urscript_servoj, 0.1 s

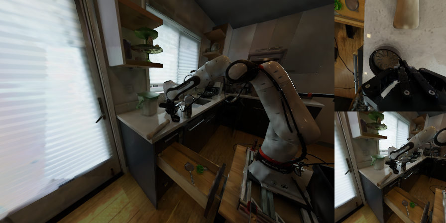R joints 1 33 3 -88 -14 118 88, 691 1 33, -3 -18 -98, 98 20 -7, 5. Camera 159 659 413, 63 -69 -36, -74 -68 1
servoj([0.0185, 0.5726, 0.0505, -1.5347, -0.2388, 2.0637, 1.5368])
rq_move(239)

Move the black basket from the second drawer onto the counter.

servoj([0.0090, 0.6192, 0.0661, -1.4660, -0.2113, 2.0318, 1.5004])
rq_move(254)
